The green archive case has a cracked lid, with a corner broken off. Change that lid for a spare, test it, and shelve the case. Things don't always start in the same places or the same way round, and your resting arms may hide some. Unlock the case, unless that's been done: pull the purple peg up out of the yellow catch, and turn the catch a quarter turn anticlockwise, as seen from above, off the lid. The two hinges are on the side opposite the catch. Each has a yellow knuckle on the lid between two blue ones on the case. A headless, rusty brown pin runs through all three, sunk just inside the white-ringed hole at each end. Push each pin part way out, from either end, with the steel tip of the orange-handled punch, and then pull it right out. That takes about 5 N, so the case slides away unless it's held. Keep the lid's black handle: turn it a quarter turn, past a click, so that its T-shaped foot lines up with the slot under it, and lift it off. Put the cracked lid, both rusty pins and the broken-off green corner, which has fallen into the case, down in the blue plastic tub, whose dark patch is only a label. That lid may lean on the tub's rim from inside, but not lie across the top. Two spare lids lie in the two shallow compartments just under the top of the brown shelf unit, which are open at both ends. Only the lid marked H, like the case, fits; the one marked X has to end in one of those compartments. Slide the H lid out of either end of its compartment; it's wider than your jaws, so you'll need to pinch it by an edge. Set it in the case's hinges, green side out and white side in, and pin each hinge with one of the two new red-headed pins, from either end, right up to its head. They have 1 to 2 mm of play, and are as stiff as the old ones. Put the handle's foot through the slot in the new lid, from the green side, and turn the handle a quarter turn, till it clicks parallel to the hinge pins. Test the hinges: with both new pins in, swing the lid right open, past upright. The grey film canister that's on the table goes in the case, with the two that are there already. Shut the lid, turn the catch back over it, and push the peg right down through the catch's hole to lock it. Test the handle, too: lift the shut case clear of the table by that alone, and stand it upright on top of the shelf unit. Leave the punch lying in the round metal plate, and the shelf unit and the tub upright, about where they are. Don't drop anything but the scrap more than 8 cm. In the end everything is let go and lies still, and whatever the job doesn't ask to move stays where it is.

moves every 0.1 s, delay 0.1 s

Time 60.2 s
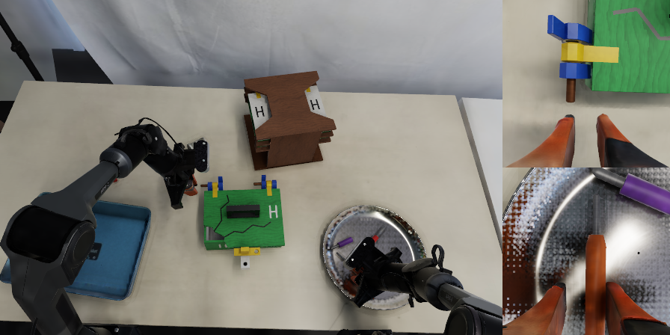C563 R570721290479595521570500571028 L469701338532595497508494400013

L503486513507498497500
L502489509505499498500
L501491507504499499500
L500494504
L500497502
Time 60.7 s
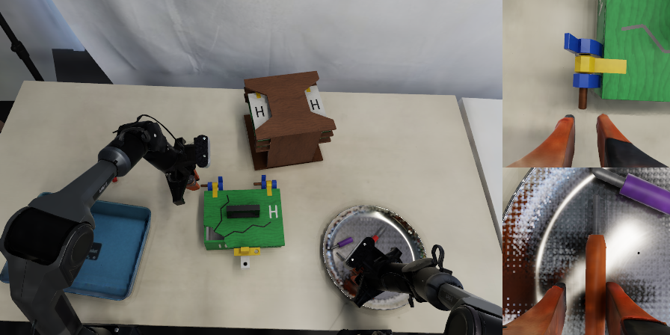C563 R570721290479595521570500571028 L470698341534594501508498400013

hold
hold
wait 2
R500489500
R501479500
R503471502501501499500
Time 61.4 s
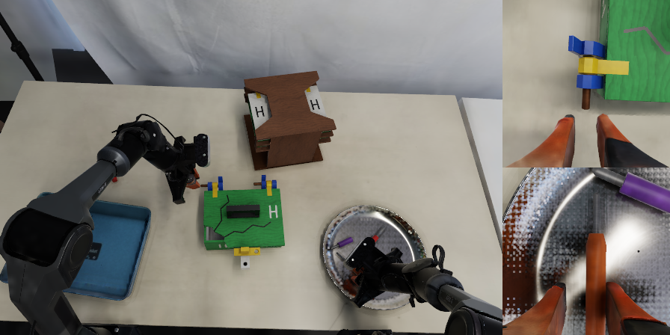C563 R570720290479596521571500571028 L470698341534594502508499400013

R506468504501501497500
R519477512501504491500
R530486518502505486500
R526493517503504488500
R526494523506504487500
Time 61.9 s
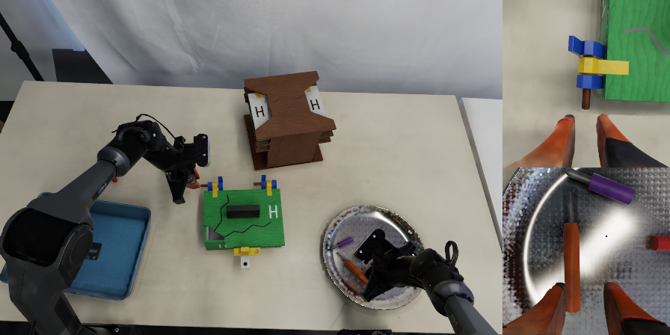C563 R576711292488597521573495568028 L470698341534594502508499400013

R528494529508504486500
R528494531508504486500
R525491537511503487500
R521489542513502489500
R518487545515501490500
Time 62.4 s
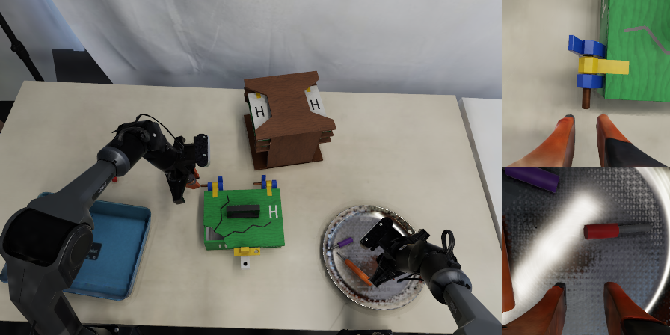C563 R586711301507596528574476563028 L470698341534594502508499400013

R511485548516499493500
R505484550517498495500
R501483551518497496500
R500486538514498497500
R496484538514497498500
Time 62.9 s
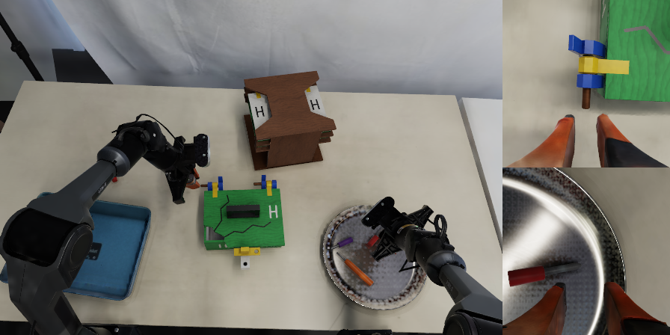C563 R591707317515588545571459557028 L470698341534594502508499400013

R492483540515496499500
R490480547518495500500
R492483537514496500500
R490482536514495500471
R487480539515495501471
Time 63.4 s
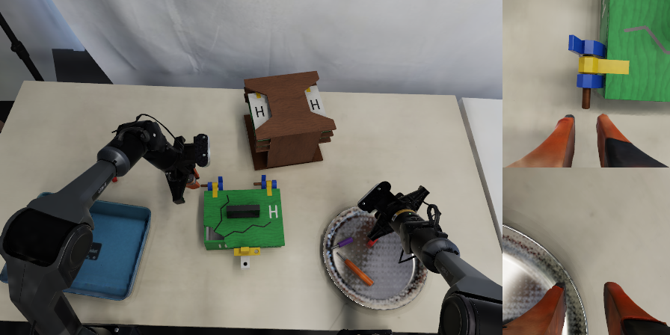C563 R589703331514579559568449553022 L470698341534594502508499400013

R484478543518494501485
R479476544519493503500
R475475543519492505500
R474476539517492506500
R468478534515490508500
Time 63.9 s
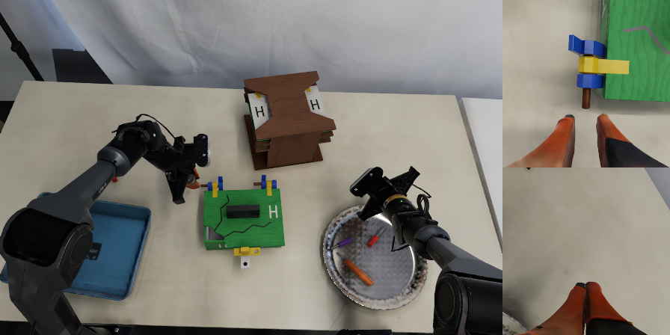C563 R583698345506566574566441547000 L470698341534594502508499400013

R462479530513488510500
R464481525511489509500
R460482521510487511500
R457484518509486512500
R461485515508487511500
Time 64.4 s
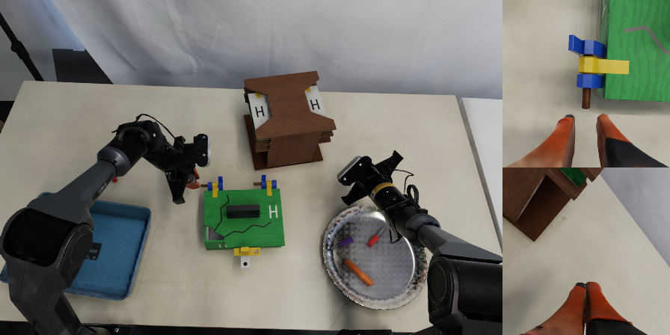C563 R569694355485555582566443549000 L470698341534594502508499400013

R458486510506486512500
R455487507504485513500
R461488506503487512500
R459490501502486512500
R457491498500485513500
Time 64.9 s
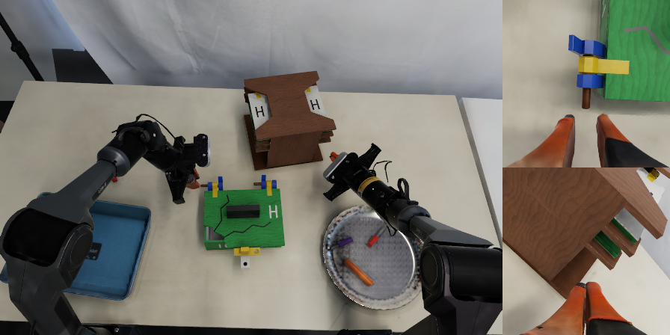C563 R555692358465549580565451558000 L470698341534594502508499400013

R464491498500487511500
R462492494498486512500
R460493490497484512500
R468493492498487510500
R466494487496486510500
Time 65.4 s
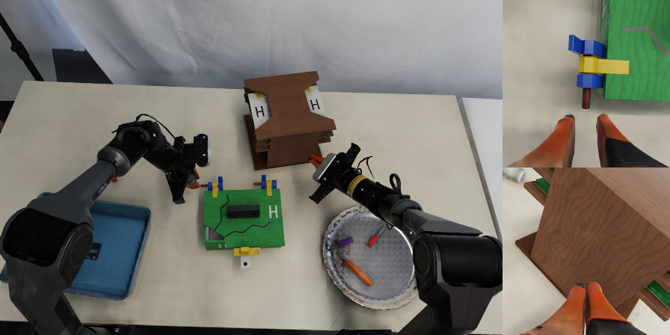C563 R539693355442545568559465573000 L470698341534594502508499400013

R463496484494484511500
R471495488495488509500
R471496483493486509500
R470497479491485509500
R467499473488482510500
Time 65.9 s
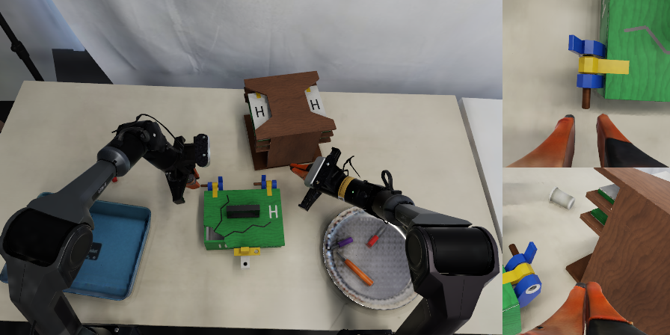C563 R529694349428543554550479584000 L470698341534594502508499400013

R468501470487482510500
R477499478491487507500
R483501484494490505500
R487504488495492504500
R491508493497495503500
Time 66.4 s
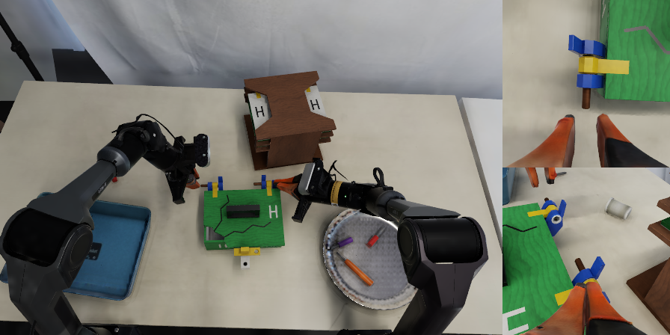C563 R520696340416543533535497593000 L470698341534594502508499400013

R494511496499497502500
R496506500
R498505501502499500500
R498504501502499499500
R499503501
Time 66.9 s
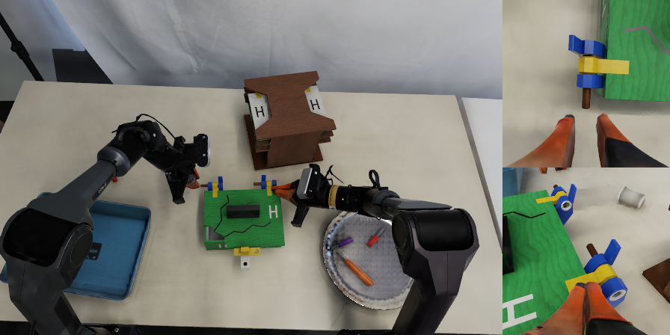C563 R519702338415543529533501594000 L470698341534594502508499400013

R500504501501500499500
R501507501500500498500
R501510501499501497500
R502512500499501496500
R504515500499501495500
R504515500499501495500
R504515500499501495500
R503514500499501495500
R503514500498501495500
R503514500498501495500
R503513500499501496500
R503512500499501496500
R503512500499501496500
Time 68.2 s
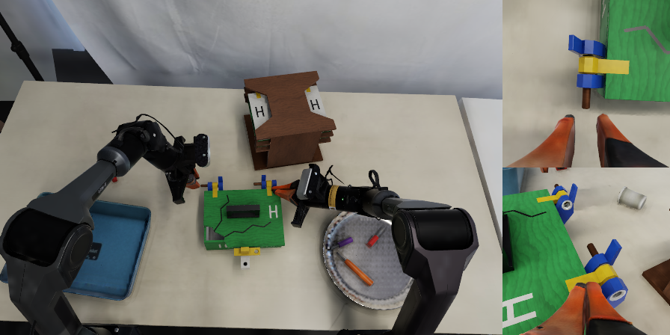C563 R519702338415543529532500595000 L470698341534594502508499400013

R503512500498501496500
R503512500498501496500
R503512500498501496500
R503512500498501496500
R503512500498501496500
R503512500498501496500
R503512500498501496500
R503512500498501496500 L503503501500502500500
R503512500498501496500 L506505502501503500500
R503512500498501496500 L507508503501504500500
R503512500498501496500 L509511504501505500500
R503512500498501496500 L508514503500504500500
R503512500498501496500 L507515502
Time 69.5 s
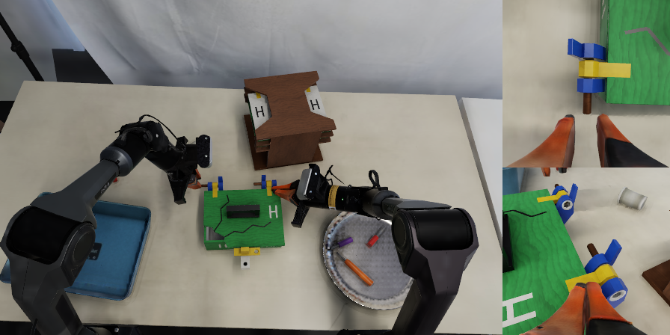C563 R519702338415543529532500595000 L472700342534594502505500400013

R503512500498501496500 L505513502
R503512500498501496500 L505513501
R503512500498501496500 L504511500
R503512500498501496500 L504509499
R503512500498501496500 L504507498
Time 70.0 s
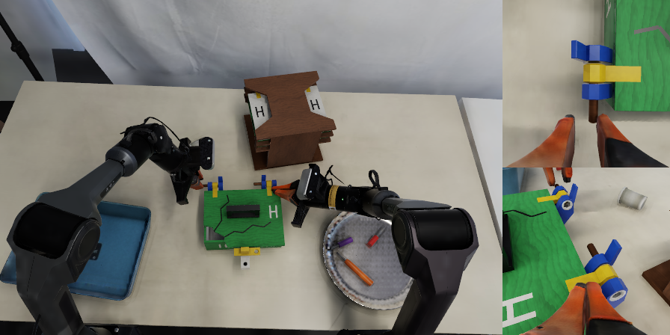C563 R519702338415543529532500595000 L472702343533594503505501400013

R503512500498501496500 L504506498
R503512500498501496500 L503507498
R503512500498501496500 L504507498
R503512500498501496500 L503506498
R503512500498501496500 L503504498
R503512500498501496500 L502503498
R503512500498501496500 L502503498
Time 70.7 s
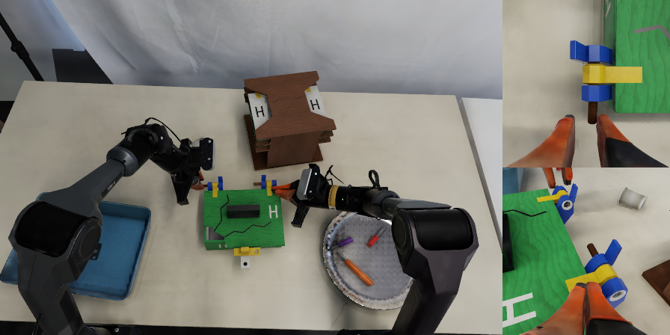C563 R519702338415543529532500595000 L472703343534594502504501400013

R503512500498501496500 L502503498
R503512500498501496500 L502503499
R503512500498501496500 L502502499500500500487
R503512500498501496500 L501502499500500500487
R503512499498501496500
R503511498498501496500 L501502500
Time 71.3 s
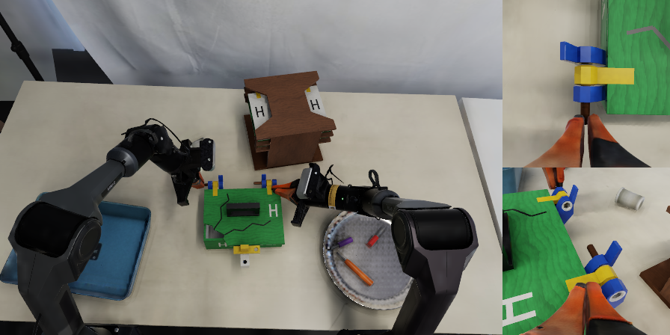C563 R519702338415543530533500594000 L473703342534594501504500400000

R503512498498501496500 L501502501
R503512498498500496500 L501502500
R503512498498500496500
R503511498498500496500 L501502500
R503511498498501496500 L498502500
R503512498498501496500 L495502500
R503512498498500496500 L492502500
R503512498498500496500 L489502499
R503512498498501496500 L487502499
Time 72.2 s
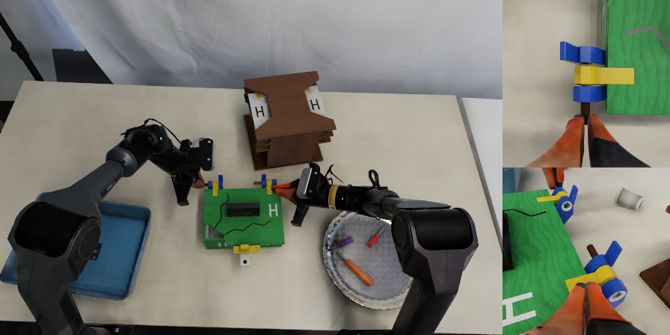C563 R519702339415543530533500594000 L473703342535594502504500400000

R503512498498500496500 L484502498
R503512498498500496500 L481501498
R503511498498500496500 L478501497
R503512498498501496500 L477495498
R503512498498501496500 L478488498
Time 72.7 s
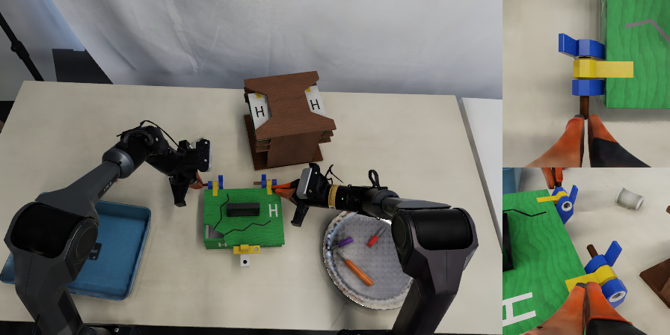C563 R519702338415543530533500594000 L471704342537593502504501400000

R503512498498501496500 L482481499
R503512498498501496500 L485475499
R504512498498500496500 L488476501
R503512498498500496500 L490479504
R503511498498501496500 L490483504
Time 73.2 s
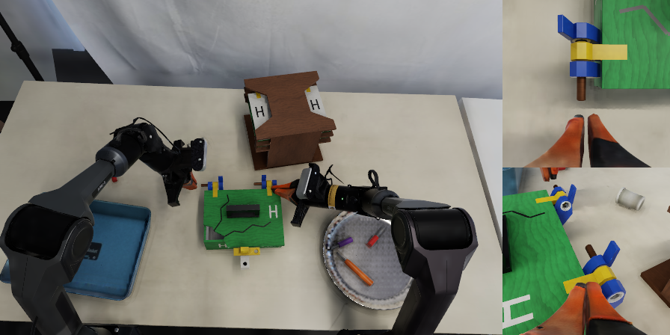C563 R519702338415543530533500594000 L468702341536593499503498400000

R503511499498501496500 L489485504
R504511499498501496500 L489485504
R504511499498501496500 L490485504
R504511499498501496500 L492488504
R503511499498501496500 L495493502
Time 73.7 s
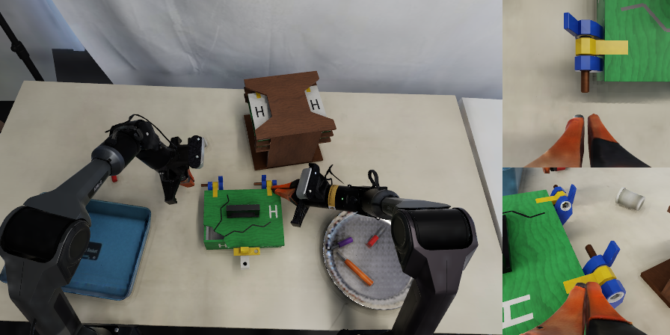C563 R519702338415543530533500594000 L467699342535594501503500400000

R503512499498501496500 L498497501
R504511499498501496500
R503511499498501496500
R503511499498501496500
R503511499498501496500
R504511499498501496500
R504511499498501496500
R503511499498501496500 L505500500
R503511499498501496500 L509501500
R504511499498501496500 L511501500
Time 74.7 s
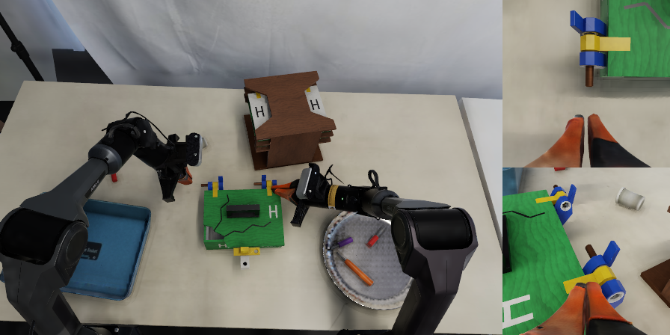C563 R519702338415543530533500594000 L466697342534594502504500400000

R504511499498501496500 L511501500
R504511499498501496500 L511502500
R503511499498501496500 L510503500
R503511499498501496500 L511504500
R503511499498501496500 L511505500
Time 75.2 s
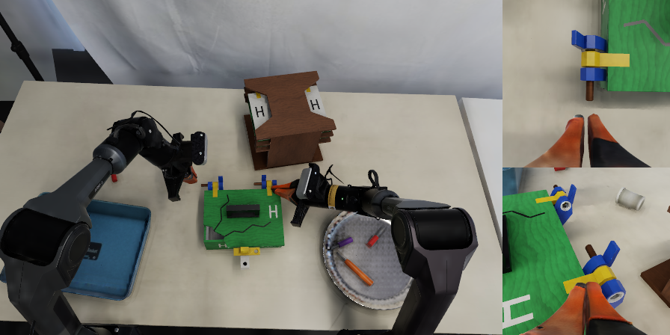C563 R519702338415543530533500594000 L470696342535594503504501400000

R504511499498501496500 L508506500499501500514
R504511499498501496500 L505506500499501500514
R503511499498501496500 L503506500499500500510
R504511499498501496500 L502506500
R504512499498501496500 L503506500
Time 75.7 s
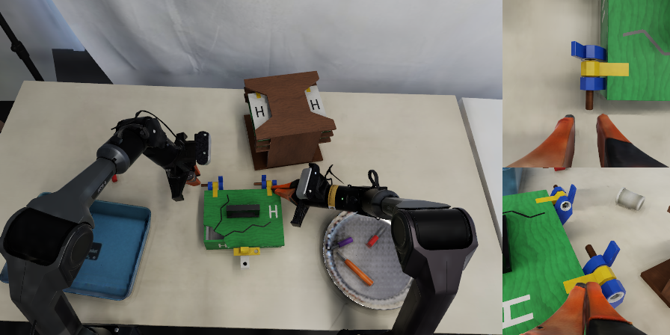C563 R519702338415543530533500594000 L471696342535594503504501400013

R504511499498501496500 L503506500
R503511499498501496500 L502505500
R503511499498501496500 L502503500
R504511499498501496500
R503511499498501496500
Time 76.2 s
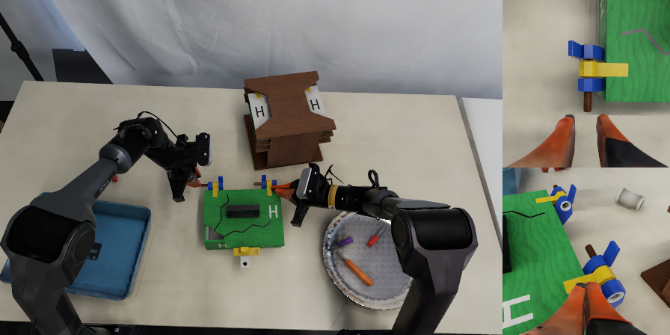C563 R519702338415543530533500594000 L471697342534594501504500400013

R503511499498501496500
R504511499498501496500
R504511499498501496500
R503511499498501496500
R503511499498501496500
R504511499498501496500
R504511499498501496500
R503511499498501496500
R503511499498501496500
R504512499498501496500 L502503500
R504511499498501496500 L504507501500501500500
R503511499498501496500 L505510501
R503511499498501496500 L505511500
R503511499498501496500 L503511500
R504511499498501496500 L502512499
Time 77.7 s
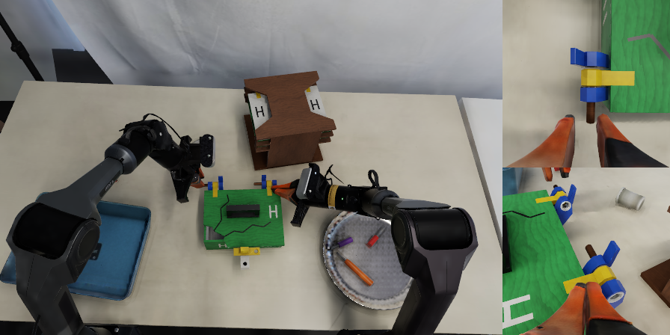C563 R519702338415543530533500594000 L473700343535594502504500400013

R504511499498501496500 L501512498
R503511499498501496500 L500512497
R503511499498501496500 L500508497
R503511499498501496500 L500507497
R504511499498501496500 L500506497
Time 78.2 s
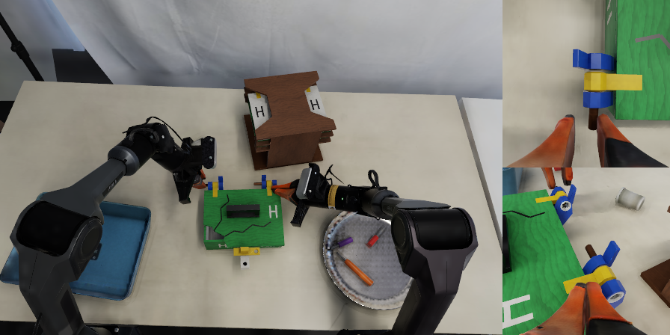C563 R519702338415543530533500594000 L474702343535594502505501400013

R504512499498501496500 L500506497
R503511499498501496500 L500506496
R503511499498501496500 L500506497
R504511499498501496500 L500506497
R504511499498501496500 L500506497
R503511499498501496500 L500505497
R503511499498501496500 L500505497
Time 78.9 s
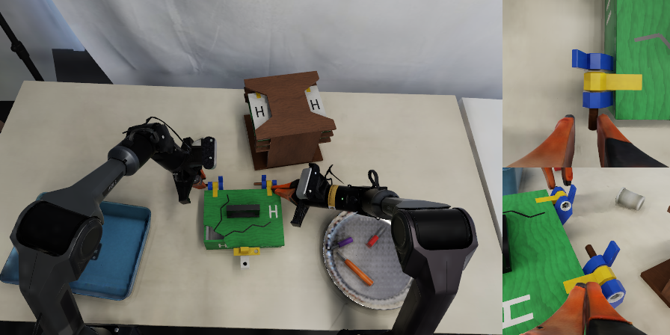C563 R519702338415543530533500594000 L474702343535594502504501400013

R504512499498501496500 L500505497
R504511499498501496500 L500505497
R503511499498501496500 L500505497499501501487
R503511499498501496500 L500505497499501501487
R504511498498500496500 L499505499
R503512497498500497500 L499505500
R503511497498500497500 L499504500
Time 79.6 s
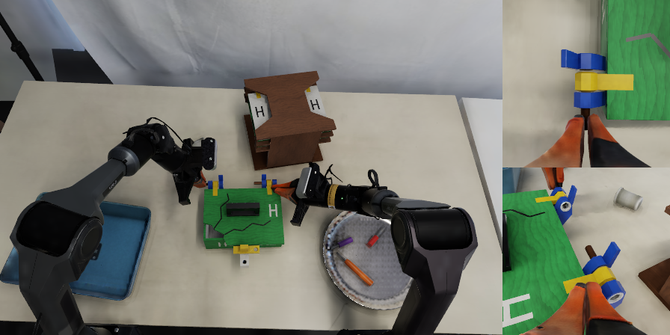C563 R519702339415543530533500594000 L474703342535594501503500400000

R503511496498500496500 L499504500
R503512496498500496500 L499505500
R503512497498500497500 L499504500
R503512497498500497500 L497504499
R503512496498500496500 L494504499
R504512496498500496500 L491504499
R503512496498500496500 L488504498
R503512496498500496500 L486504498
R503512496498500496500 L484504497
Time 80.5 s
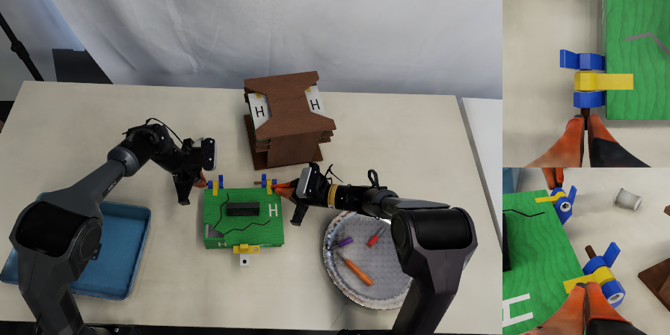C563 R519702339415543530533499594000 L474703343536593502502501400000

R503512496498500496500 L480503497
R503512496498500496500 L477503497
R503512496498500496500 L479496497
R504512496498500496500 L482488498
R504512496498500496500 L485481498
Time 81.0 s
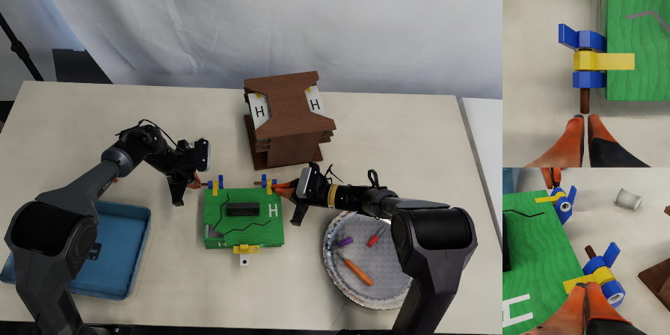C563 R519702339415543530533500594000 L470704342536593501503500400000

R504512497498500496500 L489474499
R504511498498500496500 L492475501
R504511498498500496500 L494477502
R504511497498500496500 L494482502
R504511497498500496500 L494483502
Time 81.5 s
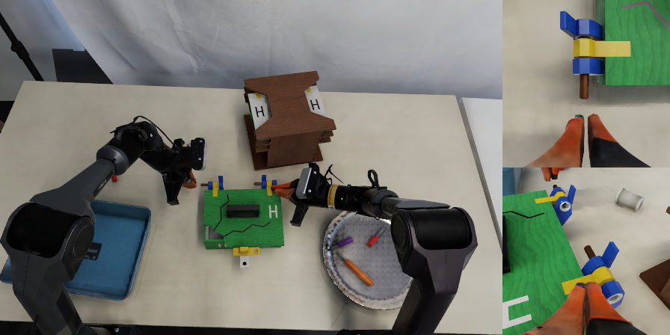C563 R519702339415543530533500594000 L468702342534594499501499400000

R504511497498500496500 L494484502
R504511497498500496500 L494484502
R503511497498500496500 L495487502
R503511497498500496500 L497492502
R504511497498500496500 L499497501
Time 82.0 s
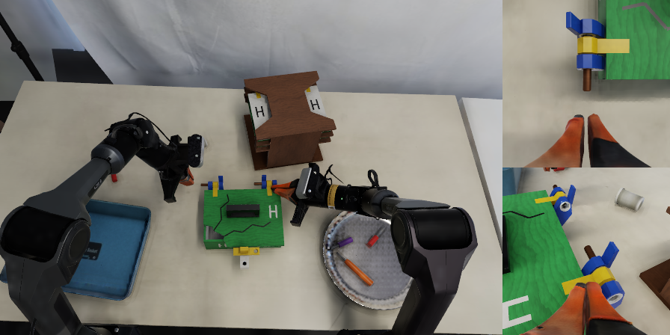C563 R519702339415543530533500594000 L467698342534594501502500400000

R504511498498500496500
R504511498498500496500
R504511497498500496500
R504511497498500496500
R504511497498500496500
R503512497498500496500
R503512497498500496500 L505500500
R504511497498500496500 L509500500
R504511498498500496500 L512500500
R504511498498500496500 L511501500
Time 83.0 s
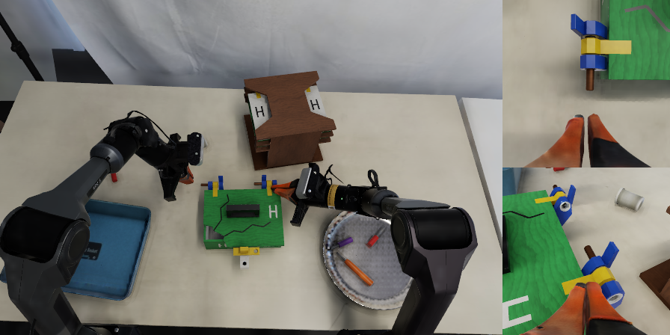C563 R519702339415543530533500594000 L467697343534594501503500400000

R504511498498500496500 L511502500
R504511497498500496500 L511503500
R504511497498500496500 L511504500
R503511497498500496500 L511505500
R503511497498500496500 L508506499499500500514
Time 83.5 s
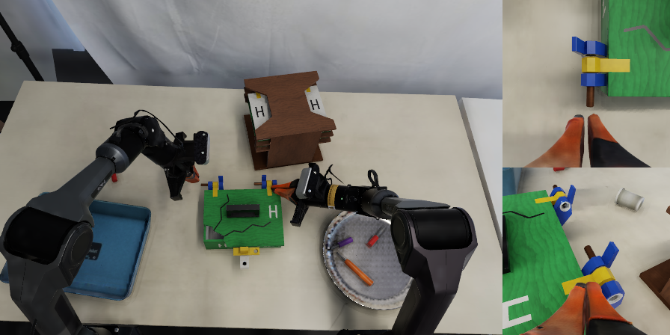C563 R519702339415543530533500594000 L471696343535594502503501400000

R504511497498500496500 L506506499499500500514
R504512498498500496500 L504506500499501500510
R504511498498501496500 L503506499
R504511498498500496500 L503506499
R504512497498500496500 L503506499
R504511498498501496500 L503505499
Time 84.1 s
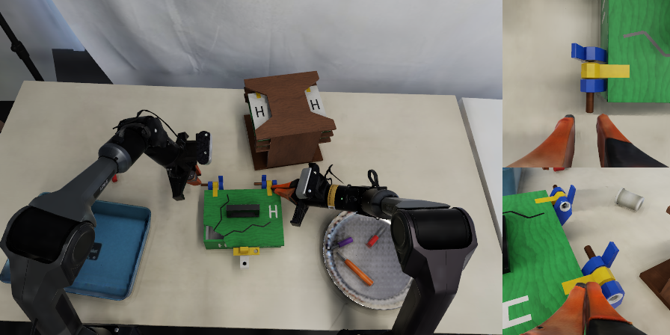C563 R519702339415543530533500594000 L472697343535594502503501400013

R504511497498500496500 L502504500
R504511497498500496500 L501502500
R504511498498500496500
R504511498498500496500
R504511497498500496500
R504511497498500496500
R503511497498500496500
R503512497498500496500
R504511497498500496500
R504511498498500496500
R504511498498501496500
R504511497498500496500
R504511497498500496500 L502503500
R504511498498500496500 L503507501
R504511497498500496500 L504510501
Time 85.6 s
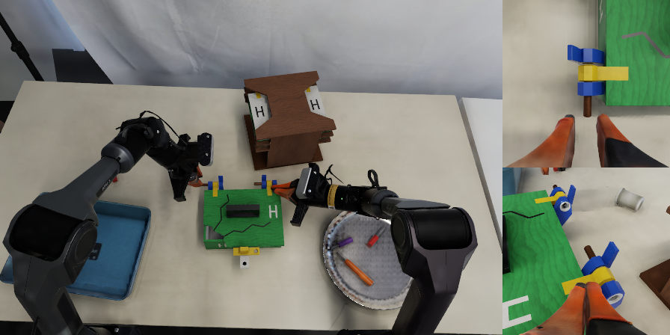C563 R519702339415543530533500594000 L472698342535594501502500400013

R504511497498500496500 L504513500
R504511497498500496500 L503514499
R503511497498500496500 L502513499
R503511497498500496500 L501512499
R504511497498500496500 L501511499
